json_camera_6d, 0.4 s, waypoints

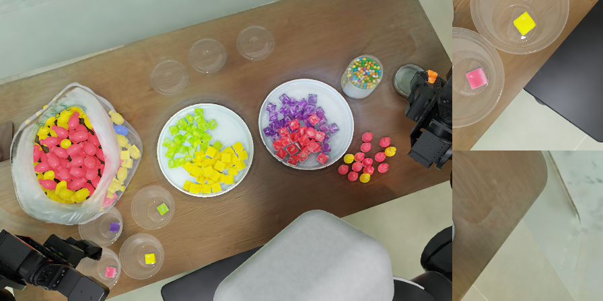R 439 -156 988, 33 -54 77, 91 40 -10, 19. L -278 240 936, 15 32 94, -52 83 -20, 44. Camera 1105, 0 -23 -97
{"right": {"position": [0.439, -0.156, 0.988], "rotation": [0.250, -0.738, -0.627, 0.911, 0.398, -0.105], "gripper": 0.019}, "left": {"position": [-0.278, 0.240, 0.936], "rotation": [0.843, 0.455, -0.287, -0.518, 0.831, -0.202], "gripper": 0.044}}

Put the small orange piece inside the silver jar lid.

{"right": {"position": [0.456, -0.174, 1.089], "rotation": [0.302, -0.730, -0.613, 0.897, 0.436, -0.078], "gripper": 0.014}, "left": {"position": [-0.278, 0.240, 0.936], "rotation": [0.843, 0.455, -0.287, -0.518, 0.831, -0.203], "gripper": 0.045}}
